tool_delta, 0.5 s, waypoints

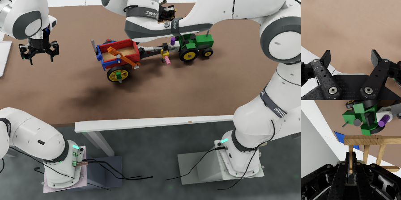R 93 626 700, 66 63 41, -74 62 25, 7. L -473 730 549, -32 94 -11, 83 34 44, 78. Camera 914, 0 90 44, 100 0 0

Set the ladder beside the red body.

R500576462519496443493 L500500500500500500501
